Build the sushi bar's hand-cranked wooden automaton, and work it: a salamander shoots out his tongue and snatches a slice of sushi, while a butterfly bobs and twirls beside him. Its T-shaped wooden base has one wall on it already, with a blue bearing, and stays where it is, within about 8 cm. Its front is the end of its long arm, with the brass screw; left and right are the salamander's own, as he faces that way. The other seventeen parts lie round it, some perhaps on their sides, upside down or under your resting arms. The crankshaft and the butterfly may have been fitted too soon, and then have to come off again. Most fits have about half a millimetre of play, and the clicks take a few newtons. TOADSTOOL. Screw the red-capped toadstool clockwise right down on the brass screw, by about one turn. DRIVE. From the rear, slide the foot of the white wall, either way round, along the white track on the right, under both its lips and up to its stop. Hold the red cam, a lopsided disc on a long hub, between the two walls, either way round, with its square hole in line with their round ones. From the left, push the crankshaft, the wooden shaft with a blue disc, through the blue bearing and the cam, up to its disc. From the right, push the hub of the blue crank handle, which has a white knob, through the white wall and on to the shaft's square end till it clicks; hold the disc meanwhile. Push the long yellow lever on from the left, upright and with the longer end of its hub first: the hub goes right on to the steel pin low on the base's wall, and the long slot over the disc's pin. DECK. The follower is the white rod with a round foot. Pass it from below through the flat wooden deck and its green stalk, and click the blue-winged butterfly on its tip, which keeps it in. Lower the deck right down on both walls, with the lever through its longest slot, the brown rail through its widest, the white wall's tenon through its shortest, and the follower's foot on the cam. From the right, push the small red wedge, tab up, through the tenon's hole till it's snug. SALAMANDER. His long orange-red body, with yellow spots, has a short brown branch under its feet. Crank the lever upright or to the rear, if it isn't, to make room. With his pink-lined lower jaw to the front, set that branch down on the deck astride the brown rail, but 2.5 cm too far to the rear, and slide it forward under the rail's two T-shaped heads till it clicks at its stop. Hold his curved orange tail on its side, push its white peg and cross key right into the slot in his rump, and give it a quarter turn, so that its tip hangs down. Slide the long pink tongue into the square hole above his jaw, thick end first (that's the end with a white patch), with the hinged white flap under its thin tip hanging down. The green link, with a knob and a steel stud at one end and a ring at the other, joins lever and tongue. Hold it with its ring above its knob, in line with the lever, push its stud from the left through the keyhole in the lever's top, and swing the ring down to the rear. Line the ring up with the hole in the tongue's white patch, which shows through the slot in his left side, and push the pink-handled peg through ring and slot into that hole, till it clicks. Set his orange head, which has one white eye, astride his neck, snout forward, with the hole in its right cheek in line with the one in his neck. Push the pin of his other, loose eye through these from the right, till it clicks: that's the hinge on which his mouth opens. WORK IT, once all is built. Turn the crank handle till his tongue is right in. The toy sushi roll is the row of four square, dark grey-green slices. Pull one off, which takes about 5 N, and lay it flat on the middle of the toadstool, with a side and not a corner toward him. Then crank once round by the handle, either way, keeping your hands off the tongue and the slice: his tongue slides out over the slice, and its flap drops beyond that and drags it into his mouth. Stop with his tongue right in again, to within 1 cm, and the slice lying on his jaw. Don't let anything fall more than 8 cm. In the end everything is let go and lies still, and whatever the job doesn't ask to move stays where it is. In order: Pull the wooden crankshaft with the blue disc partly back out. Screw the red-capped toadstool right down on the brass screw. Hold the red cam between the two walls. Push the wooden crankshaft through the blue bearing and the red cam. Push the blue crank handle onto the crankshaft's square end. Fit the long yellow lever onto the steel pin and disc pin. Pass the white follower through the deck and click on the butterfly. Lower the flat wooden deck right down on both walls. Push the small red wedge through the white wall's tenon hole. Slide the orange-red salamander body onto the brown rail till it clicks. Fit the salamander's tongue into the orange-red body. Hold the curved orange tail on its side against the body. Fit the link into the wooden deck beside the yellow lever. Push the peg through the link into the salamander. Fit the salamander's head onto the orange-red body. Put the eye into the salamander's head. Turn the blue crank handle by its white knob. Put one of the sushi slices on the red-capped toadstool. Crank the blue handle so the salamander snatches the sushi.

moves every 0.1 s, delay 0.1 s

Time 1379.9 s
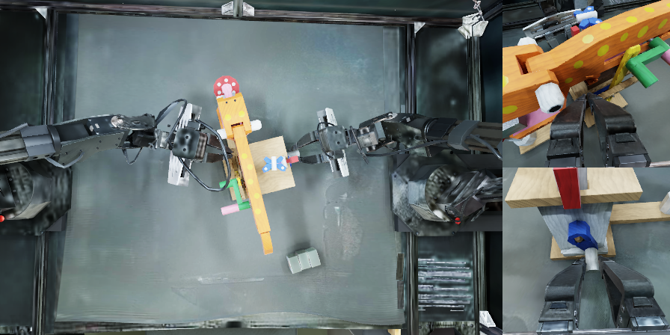C585 R536699267418553478476503597014 L503678265586550487483504402000

R501500500500500500487 L493513499501501504500
L493512499501500504500
L492513499501501504500
L493513499501500503500
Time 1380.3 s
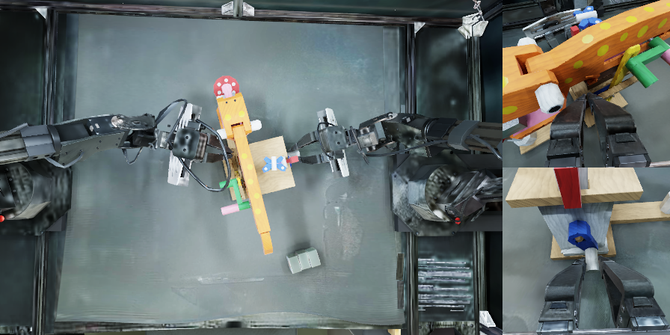C585 R536699267418553478476503597014 L503678265585550487483504402000

L493513500501500503500
L492513499500500504500
L493511499500500504500
L493512499500500504500
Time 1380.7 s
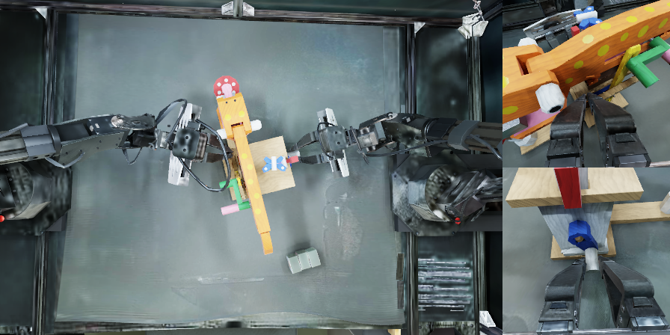C585 R536699267418553478476503597014 L503678265586550487483504402000

L493511499501501503500
L494512499501501503500
L494512498501501503500
L494512499500500503500
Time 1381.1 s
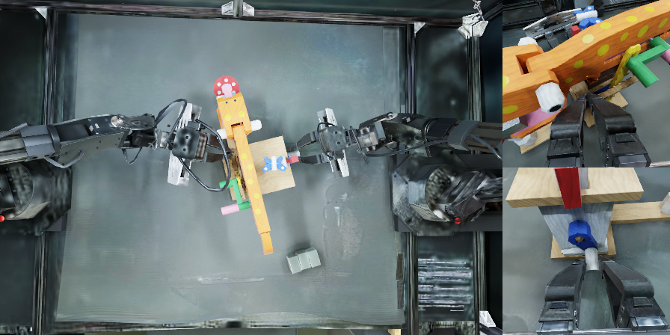C585 R536699267418553478476503597014 L503678265585550487483504402000

L494511498500500503500
L494511498500501503500
L493511498500501503500
L493511499501501503500
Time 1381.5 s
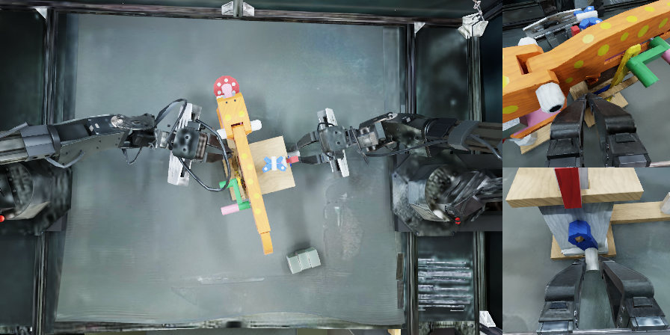C585 R536699267418553478476503597014 L503678265586550487483504402000

L494512499500500503500
L494511498500500503500
L493512499500500503500
L493512498501501503500
L494511499501500503500
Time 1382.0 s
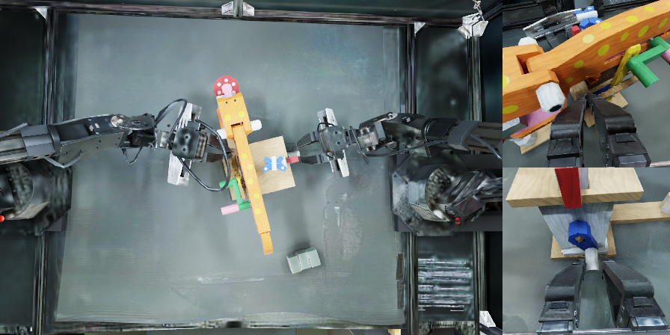C585 R536699267418553478476503597014 L503678265586550487483504402000

R499499504500502501490 L494511497500501503500
R497497508499504501490 L494511496500501503500
R497496510499505502490 L495510493500502503500
R496495512499505502490 L495510491500502503500
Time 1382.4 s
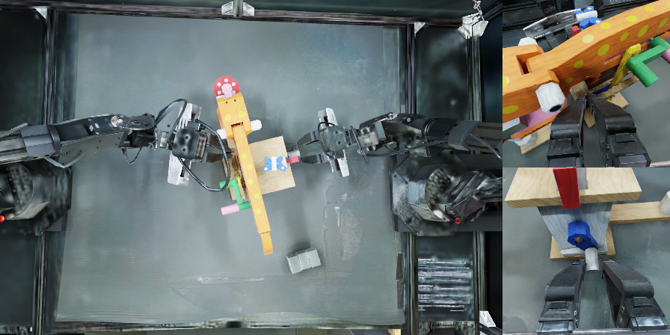C585 R536699267417552479477503597014 L503678265586550487483504402000

R495494513499504502490 L495510491500502503500
R495492514500504502490 L495510492500502503500
R494491514500503502490 L495510492500502503500
R494490513 L495510493500502503500
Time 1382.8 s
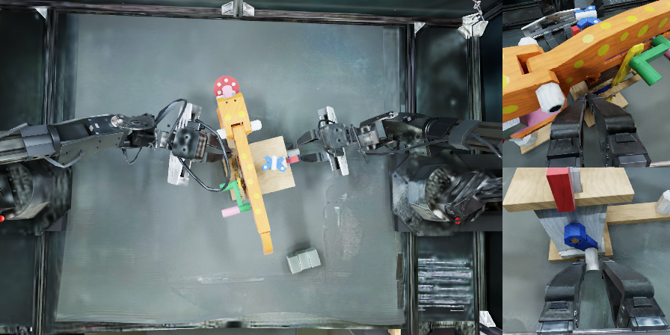C585 R536698268417551479478504598014 L503678265586550487483504402000

R494490511500501501490 L495510494500502503500
R494489509500500501490 L495510495500501503500
R495489508 L495510496
R495489506501499501490 L494511497500501503500
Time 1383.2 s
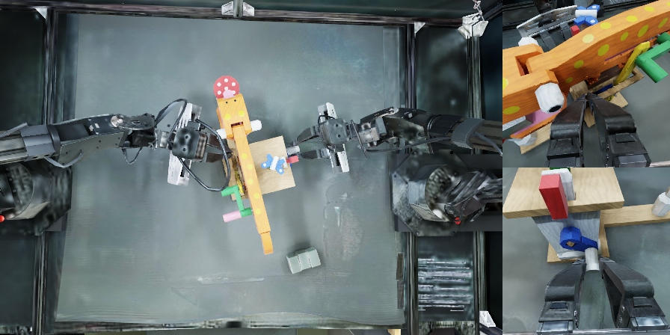C585 R536697269417552478478505597014 L503678265586550487483504402000

R496492505 L494511499
R497495502502498500490 L494511499501500503500
R497496502 L494511499501500503500
R497496502 L494511499500500503500
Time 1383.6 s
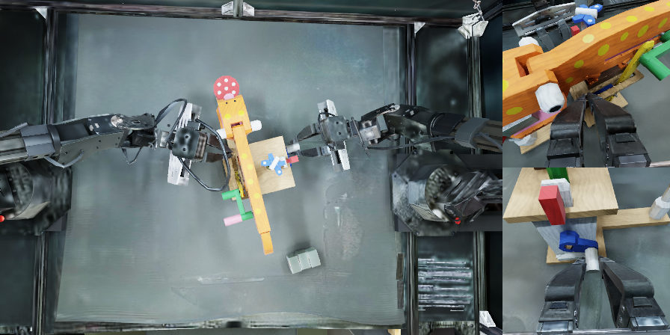C585 R536695270418552478477504597014 L503678265586550487483504402000

R497497501 L494511498501500503500
R496497501 L494511498500500503500
R497497502 L493512499501501503500
R497497502 L493512499501501503500
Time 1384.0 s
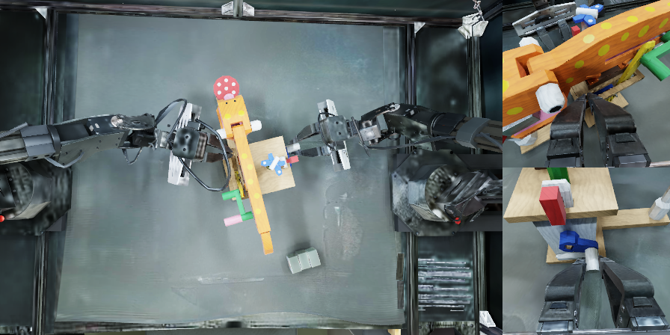C585 R535695270418552478476504597014 L503678265586550487483504402000

R498498501 L493511499500500503500
R498499502 L494511499500500503500
R498499502 L494511498500500503500
R498499501 L493512499500500504500
R498499501 L493512499500500503500
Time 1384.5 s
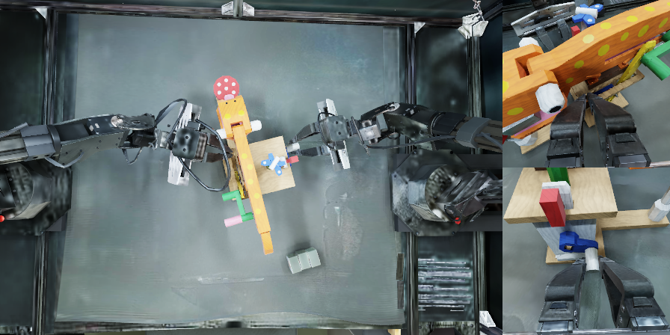C585 R535695270418552478476503597014 L503678265586550487483504402000

R498499501 L494511499500500503500
L494511498500501503500
R497496501499501501490 L494511499500500503500
R496492502499501502490 L494511499500500503500
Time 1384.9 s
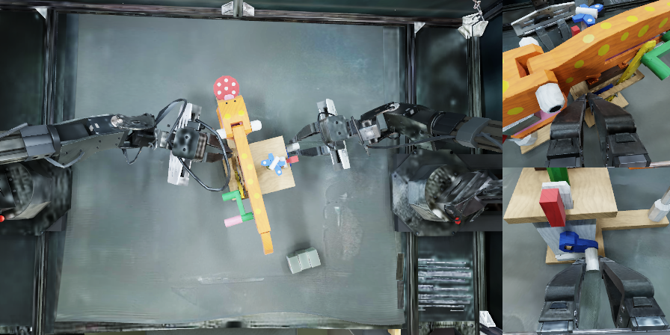C585 R535695270418552478476504597014 L503678265586550487483504402000

R496490501 L494511499500500503500
R496489500 L494511498500500503500
R497488499500499502490 L494511499500500503500
R498488498 L494511498500500503500
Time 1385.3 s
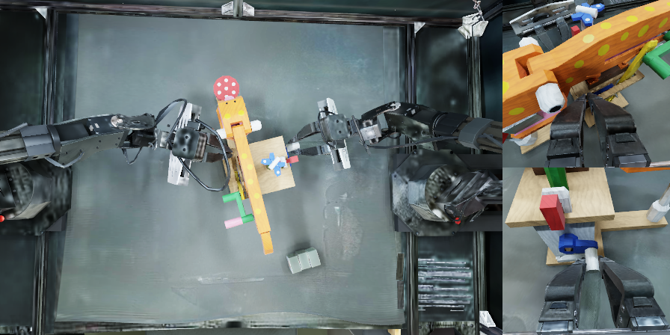C585 R535693271418552478477505597014 L503678265586550487483504402000

R498488497 L494511498500500503500
R498490496501498501490 L494511499500500503500
R498491495 L494511499500500503500
R498491495 L494511498500501503500
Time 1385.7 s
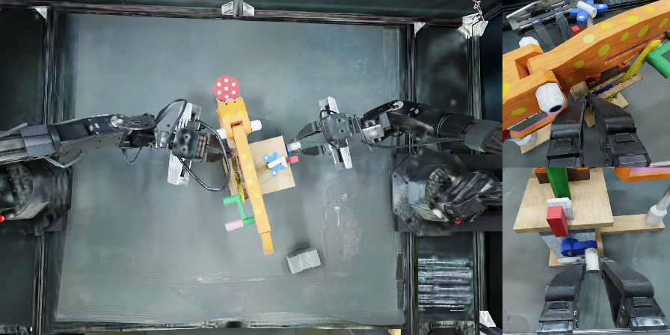C585 R535691270418552477476504597014 L503678265586550487483504402000

R499494496 L494511498500501503500
R500496497500499500490 L494511499501500503500
R500497498 L494511499500500503500
R500498498 L494511499500500503500
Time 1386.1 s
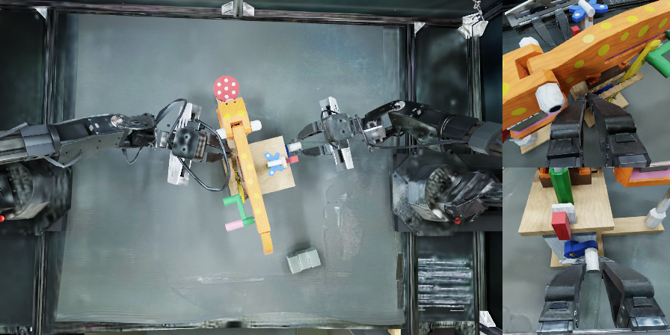C585 R535689270418552477476504597014 L503678265586550487483504402000

R499499498 L494511499500500504500
L494511499500500503500
L494511498501501503500
L494511499501501503500
